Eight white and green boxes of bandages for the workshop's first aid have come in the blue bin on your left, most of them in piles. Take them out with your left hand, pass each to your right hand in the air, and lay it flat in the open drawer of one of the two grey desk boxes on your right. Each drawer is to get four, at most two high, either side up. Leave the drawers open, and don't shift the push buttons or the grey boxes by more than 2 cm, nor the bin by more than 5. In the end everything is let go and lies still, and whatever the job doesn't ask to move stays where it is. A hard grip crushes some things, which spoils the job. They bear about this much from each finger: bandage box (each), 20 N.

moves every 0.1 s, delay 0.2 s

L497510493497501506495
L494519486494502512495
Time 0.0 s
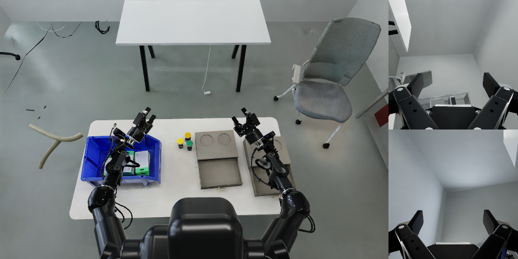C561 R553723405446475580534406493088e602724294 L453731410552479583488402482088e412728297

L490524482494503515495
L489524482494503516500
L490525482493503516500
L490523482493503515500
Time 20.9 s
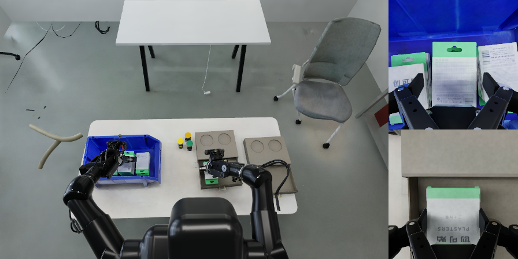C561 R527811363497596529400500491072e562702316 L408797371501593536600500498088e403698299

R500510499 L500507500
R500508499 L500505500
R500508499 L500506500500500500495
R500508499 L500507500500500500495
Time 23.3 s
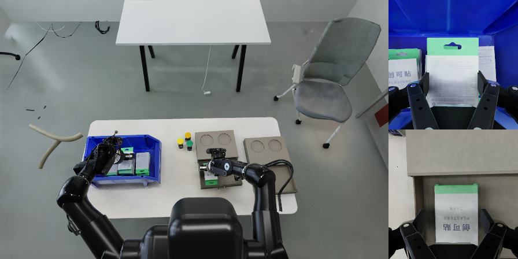C561 R526807362491596526401492493081e565699316 L412787369512594532599486504069e400693297

R497493498497503509500 L514475498498496489500
R496493496496503509500 L516480497498495489506
R492490494495503512500 L522481493497494486500
R493486493495504514500 L526482492497495485500
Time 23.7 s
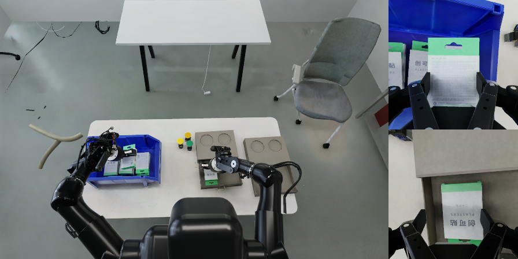C561 R524804361479595521402479497081e571698315 L419777368526592530595469511066e398689294

R492485492494505514500 L524485491497495486500
R491483491494505514500 L525489490497495487500
R491482491495504514500 L525490490497495487500
R491481490495504514500 L526491490497495487500
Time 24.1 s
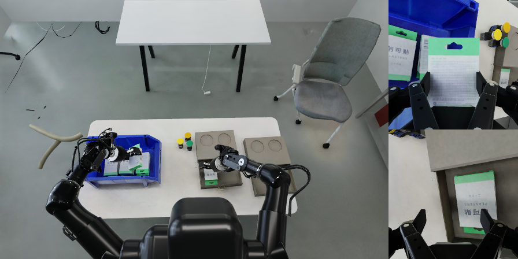C561 R521799358462591515408461505081e578697314 L430771364543586529585451520066e396688291

R491481490494504514500 L525493490497495487500
R490480489494504514500 L526495489496495487500
R490480490495504514500 L526495489496495487500e498499497
R490480489495504514500 L526496489497496487500
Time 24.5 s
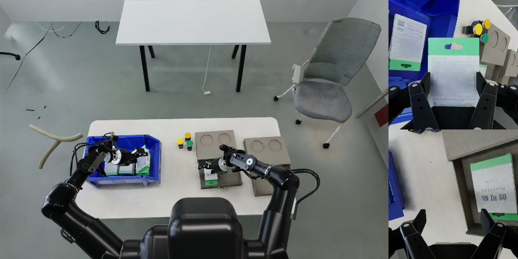C561 R517791354446583510418445514081e585696311 L440767360556578529573437528066e394688289

R490480489494504514500 L526496489497496487500
R490479489494504514500 L527497488496495487500
R490478489495504514500 L527497488496495487500
R490478488495504514500 L527497488497495487500
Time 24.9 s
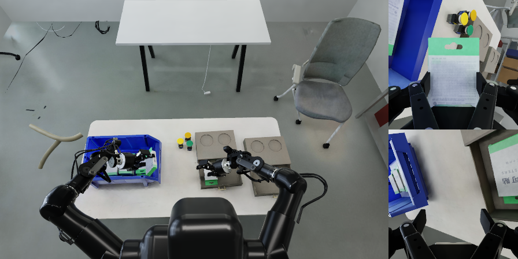C561 R512783349431572507431431523081e591697309 L452765356568567530557426535066e393688288

R489478488494504514500 L527497489497495487500
R489478488494504513500 L527497488496495487500
R490477488494504513500 L527497488496496487500
R490477488494504514500 L528498487496496487500
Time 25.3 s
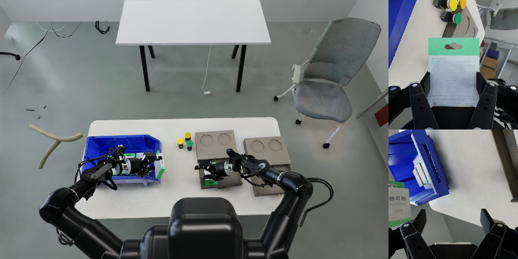C561 R508775344419558506447422533081e595697306 L463764352577555533540419542066e392691287

R490478489495504514500 L528498488496496487500
R490478488495504514507 L529498487496496487500
R490478488494504514507 L529498487496495487500
R490480489494504513505 L526498487496496488500
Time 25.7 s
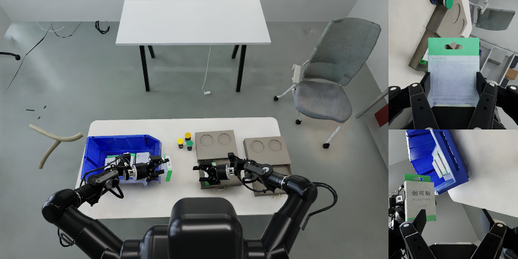C561 R503766340410542507464416542082e599699303 L473762348584541536522415548066e392695287

R492483491496503511500 L522498489497497489500
R494486492497502509500 L518498492498497491500
R497491496498501505500 L511500494498499495500
R497492496498501504500 L510500495498499496500
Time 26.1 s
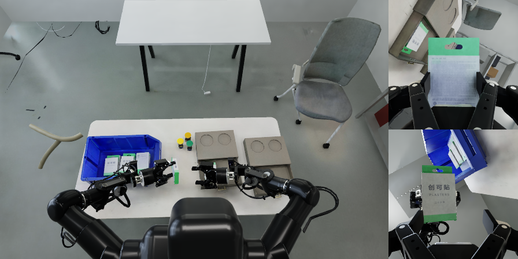C561 R500758336404527509480415549087e602701301 L483761345587529540505415552066e393700289

R497491497498502504500 L509499497499499496500
R497492496499502504500 L510499496499499496500
R497493497499501504500 L509499497499499496500
R497493497499501504500 L509499496499499496500
